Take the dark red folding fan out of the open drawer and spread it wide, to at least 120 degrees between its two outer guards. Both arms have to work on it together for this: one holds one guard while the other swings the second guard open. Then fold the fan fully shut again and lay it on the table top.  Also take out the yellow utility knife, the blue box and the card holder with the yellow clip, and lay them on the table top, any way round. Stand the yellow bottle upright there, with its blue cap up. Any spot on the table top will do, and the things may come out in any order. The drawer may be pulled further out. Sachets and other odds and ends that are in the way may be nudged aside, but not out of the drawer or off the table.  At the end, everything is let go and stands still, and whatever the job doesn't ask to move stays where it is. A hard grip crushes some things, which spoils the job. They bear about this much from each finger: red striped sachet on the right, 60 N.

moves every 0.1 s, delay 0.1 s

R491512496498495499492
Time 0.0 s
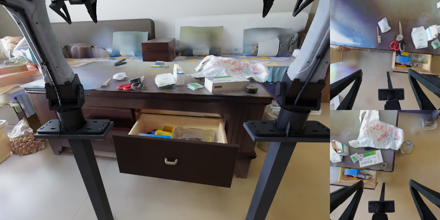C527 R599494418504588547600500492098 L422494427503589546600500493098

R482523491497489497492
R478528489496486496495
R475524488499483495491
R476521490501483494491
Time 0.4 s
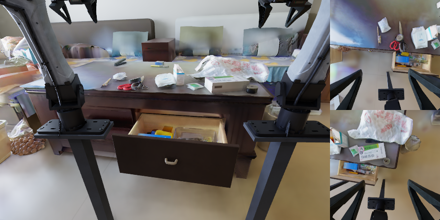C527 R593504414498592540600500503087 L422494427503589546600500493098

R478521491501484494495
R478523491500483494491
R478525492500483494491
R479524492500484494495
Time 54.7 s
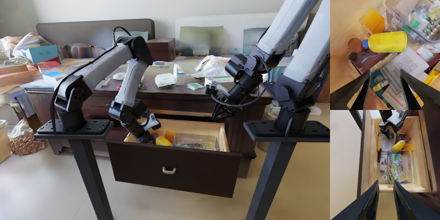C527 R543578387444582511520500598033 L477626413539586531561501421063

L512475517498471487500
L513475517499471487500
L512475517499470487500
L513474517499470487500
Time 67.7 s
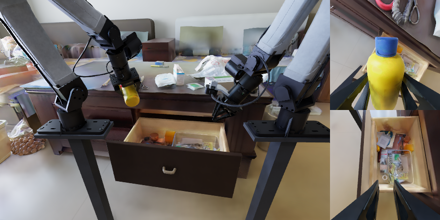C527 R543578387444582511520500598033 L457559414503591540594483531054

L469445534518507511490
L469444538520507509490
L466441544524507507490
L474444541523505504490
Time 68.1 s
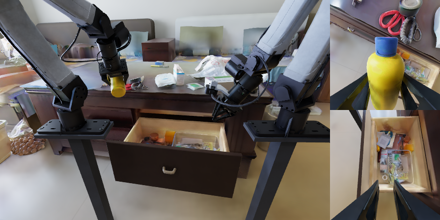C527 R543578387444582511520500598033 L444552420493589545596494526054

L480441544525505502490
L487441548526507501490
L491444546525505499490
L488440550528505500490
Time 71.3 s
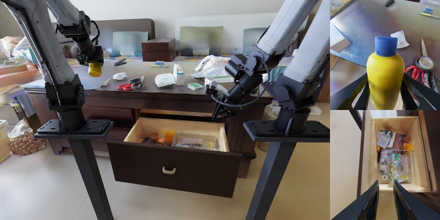C527 R543578387444582511520500598033 L413539455487566574598499518054

L480449555528503505490
L484447549528503505490
L483444553530503505490
L489442543528503505490
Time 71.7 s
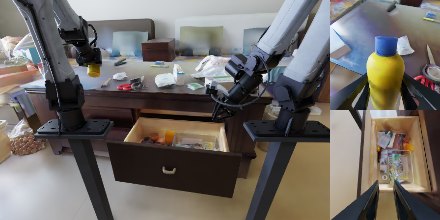C527 R543578387444582511520500598033 L408541463487562578599499517054

L491442538526503505490
L487444543527503505490
L482445552529503505490
L483446548527502505490
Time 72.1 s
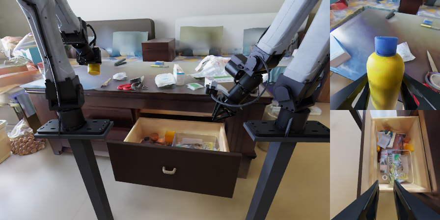C527 R543578387444582511520500598033 L405540470488556582599498516054

L482446549529502506490
L489441540527503506490
L485441549530503506490
L481443553531503506490
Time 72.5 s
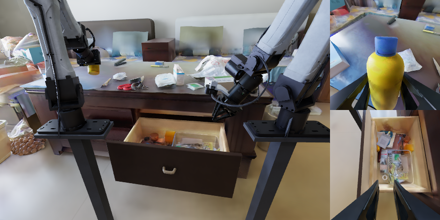C527 R543578387444582511520500598033 L401541478488550586599498515054

L484444546529503506490
L483444546529503506490
L489440536527503506490
L486439545530503507490
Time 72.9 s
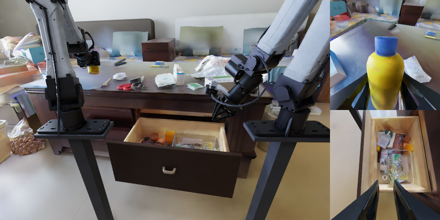C527 R543578387444582511520500598033 L397543488488543590599497514054

L483442549531503507490
L479446555532503507490
L483446543529502506490
L484444541530502506490
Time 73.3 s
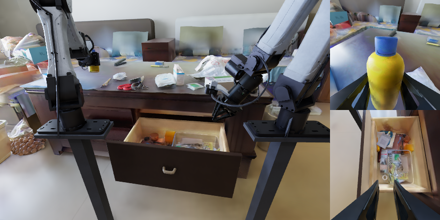C527 R543578387444582511520500598033 L392545500489533594599497513054

L484441544531502506490
L487439539530502506490
L485443538530502506490
L489444526526502505490
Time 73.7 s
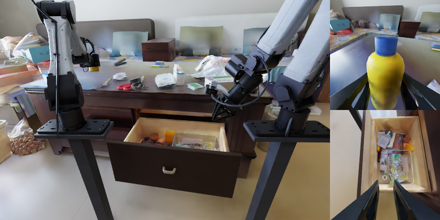C527 R543578387444582511520500598033 L388545510489524596599498512054

L486446534526502505490
L484449537525502505490
L482452545526502505490
L486453533524502504490
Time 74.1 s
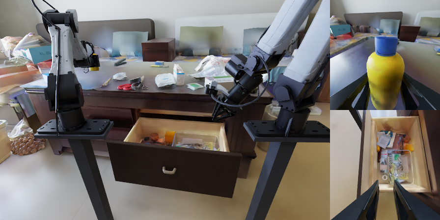C527 R543578387444582511520500598033 L383546522489515598599498511054

L489462529520502504490
L490468528518502503490
L489471534518502504490
L492482527516501503490
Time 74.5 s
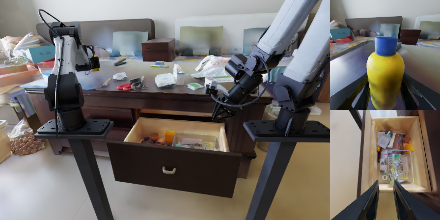C527 R543578387444582511520500598033 L380549530489509599599499511054

L495490517513501502490
L497492511511501501490
L498482509512501502490
L498478508512501502490
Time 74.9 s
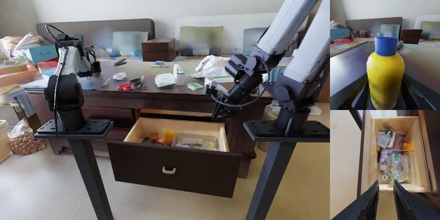C527 R543578387444582511520500598033 L379556534489507599599499511054

L499482505511501501490
L500486504510501501490
L500489503510501501490
L500489503509501501490
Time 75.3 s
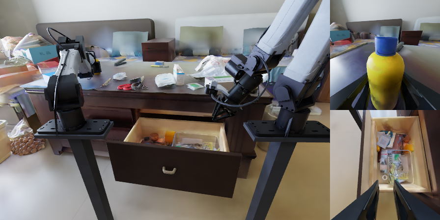C527 R543578387444582511520500598033 L378556535489504599599499511054

L501491502508501501490
L501495502507501501490
L501497501507501501490
L501500501506501501490
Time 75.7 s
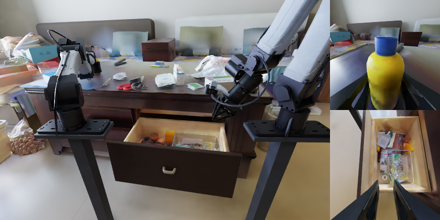C527 R543578387444582511520500598033 L378556536489502599599500511054

L501500501506501500490
L501500501505501500490
L501500500504501500490
L501500500504501500490
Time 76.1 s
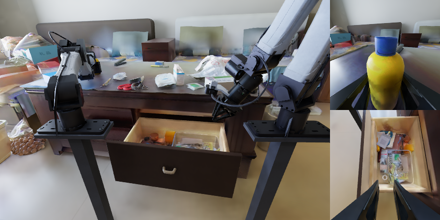C527 R543578387444582511520500598033 L378556536489500599599500511054

L501500500504501500490
L501502500504501500490
L501503500
L501504500
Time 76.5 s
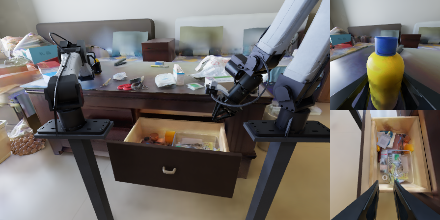C527 R543578387444582511520500598033 L378555536490497599599500510054

L501506500
L501506500
L501506500
L501506500499501499533
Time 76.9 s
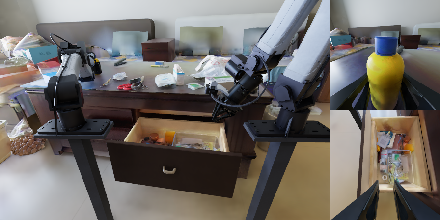C527 R543578387444582511520500598033 L378555536490496599599500510054

L501506500499501499533
L501504500499501500522
L500495500
L499487501
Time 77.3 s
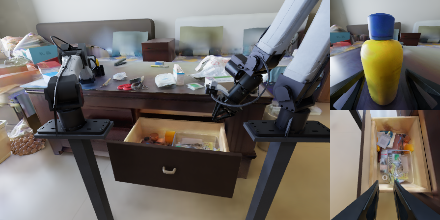C527 R543578387444582511520500598033 L379561536491499600600499509086

L499486501
L499483493
L500481484
L501476475
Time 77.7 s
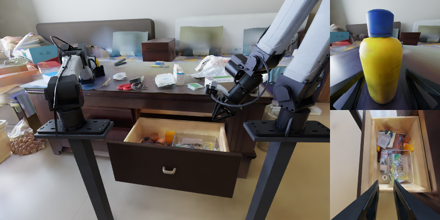C527 R543578387444582511520500598033 L380562534491500600600500509086

L500468470503499500500
L500455463503499500500
L501443457503500501500
L505436457501502502500
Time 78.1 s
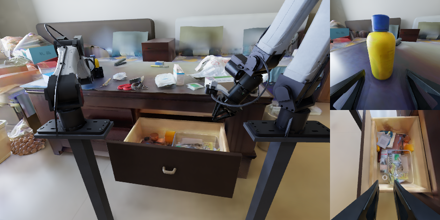C527 R543578387444582511520500598033 L381563522491509599600498509086

L507429460501504503500
L510431463500505504500
L510449473499505504500
L512466471495505504500
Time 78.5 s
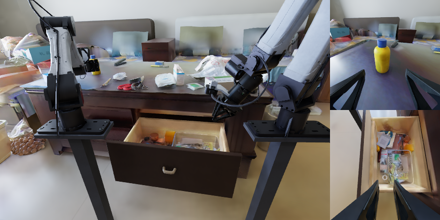C527 R543578387444582511520500598033 L382545510494510599600498506086

L514480466490505503500
L516485457486505503500
L512479467491505503500
L513474467492505504500
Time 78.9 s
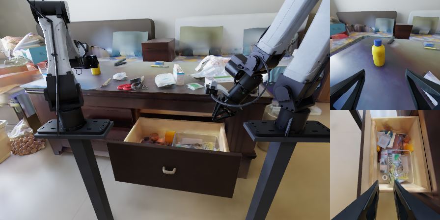C527 R543578387444582511520500598033 L386542500499522598600498502086

L515478463491505503500
L519485454487506503500
L515486464490505503500
L517486465490505503495
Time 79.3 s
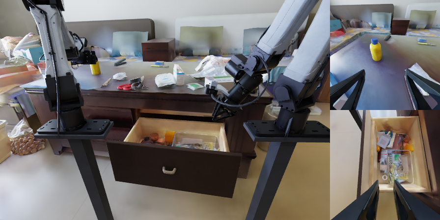C527 R543578387444582511520500598033 L390537490502531595600500498086

L520491462488506502495
L525495453485506502500
L520493462489505502500
L522493462489505502500
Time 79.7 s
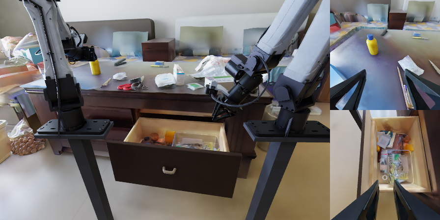C527 R543578387444582511520500598033 L395533480506541591600500494082

L525497461488506501500
L531501454485507501500
L526499462488506501500
L529499463488507502492
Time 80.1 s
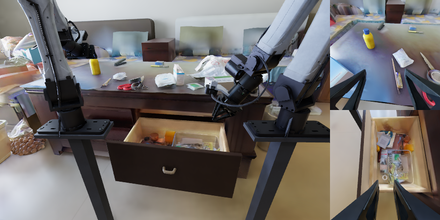C527 R543578387444582511520500598033 L400531470508550586600500491082

L534503461486507501492
L540505455484508501500
L532503462487506501500
L530504462488508504500
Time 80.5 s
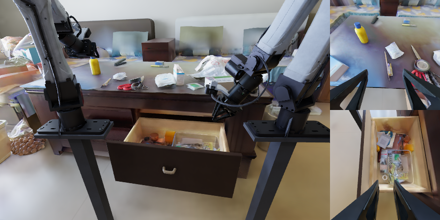C527 R543578387444582511520500598033 L409529461514558580599498484074

L530509460487510506500
L530509460487511506500
L533508458488515508495
L534507457489518510495
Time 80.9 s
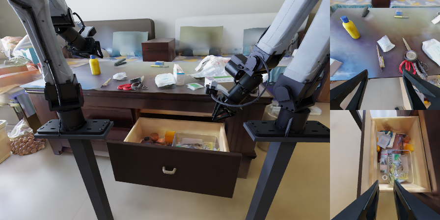C527 R543578387444582511520500598033 L416529453519566573597499475072

L528508464491515509500
L530509462491517510500
L531511459490519510500
L527511464491516509500
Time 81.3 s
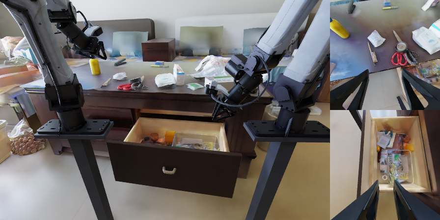C527 R543578387444582511520500598033 L425530446526572565591504459070

L529512462491518510495
L530513460491519511495
L525512464492516509500
L526514462491517510500
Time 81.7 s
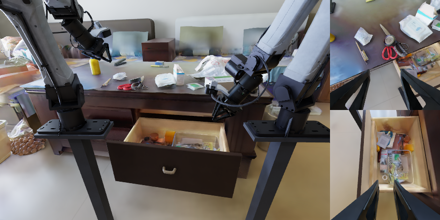C527 R543578387444582511520500598033 L434531438531577555582507444065

L527517460491518511500
L523516465492516509500
L523518463491517510495
L523519463491518511495
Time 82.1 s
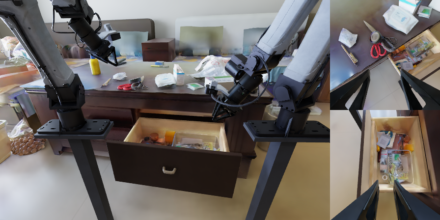C527 R543578387444582511520500598033 L443534431534583544570508429062

L521517467492515510500
L522521465492516510500
L521524465491517511500
L517521469492515510500
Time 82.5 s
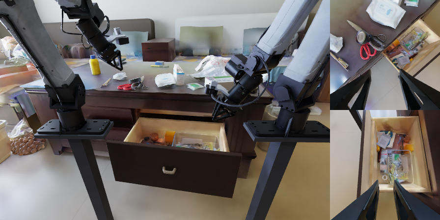C527 R543578387444582511520500598033 L451538425535587534558508419061

L518524470492516510500
L518530470492517511500
L516530472492515510500
L516533473494516508500
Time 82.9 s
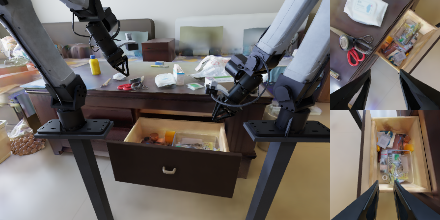C527 R543578387444582511520500598033 L459544418535591523543507410061

L516533476498517506500
L518532478500518505500
L520534481502519504500
L520535485503520503500
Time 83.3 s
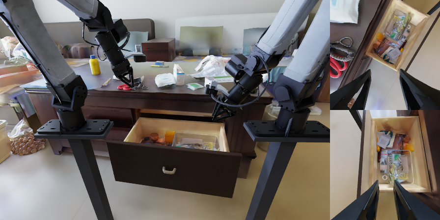C527 R543578387444582511520500598033 L465552412534593514528504404061

L518534487504519503500
L517537488504520502500
L516538489505521501500
L514536490504519501500
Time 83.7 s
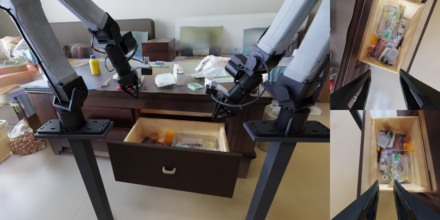C527 R543578387444582511520500598033 L470564408534594508510505401061

L513538490504521500500
L513539492504522499500
L511537492504521499500
L510538490503522499500
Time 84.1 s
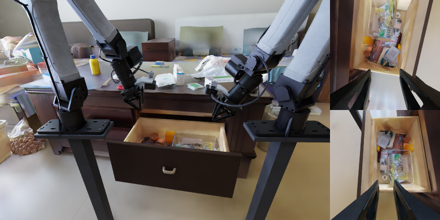C527 R543578387444582511520500598033 L473577406533594503493505400061

L510539491504524498500
L509537491503523498500
L508539489502523498500
L508539490502524497500
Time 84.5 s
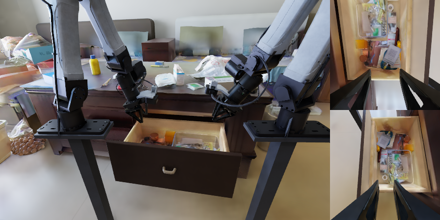C527 R543578387444582511520500598033 L474589406532595498475506403061

L508536490502523497500
L508537492502517497500
L511536497504512496500
L511537498503508496500
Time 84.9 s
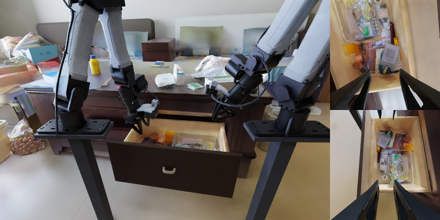C527 R543578387444582511520500598033 L474603403531595493462506408061

L510529497503506496500
L509523498502505496500
L509520498502504496500
L508519497501504497500
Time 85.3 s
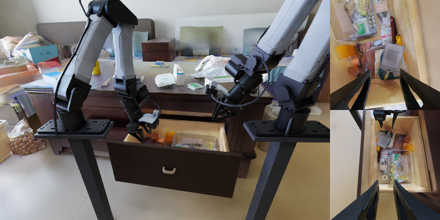C527 R543578387444582511520500598033 L476612404533594494460508409061

L505518493500504498500
L504514492499504499500
L504511491499504499500
L503510490499504499500
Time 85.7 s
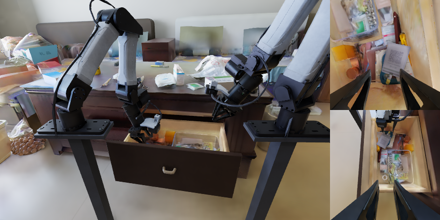C527 R543578387444582511520500598033 L477618405534594495460510409061

L502510489498504499500
L500510488498503500500
L500510488497503500500
L500507488498503500500
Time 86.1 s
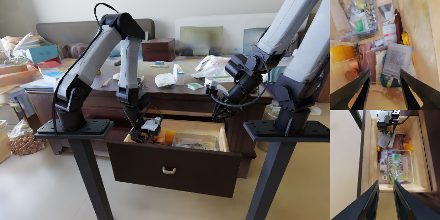C527 R543578387444582511520500598033 L477621405534594496460511409061

L500505488497503500500
L500502488497503500500
L500501488497503500500
L499502487497503501500
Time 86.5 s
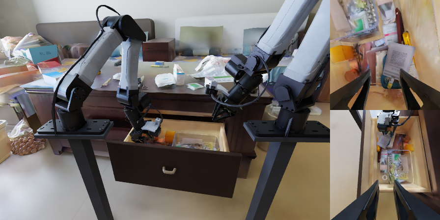C527 R543578387444582511520500598033 L477621406535594497460512409061

L499502486497503501500
L498502487497503501500
L497501489497502501500
L496501492
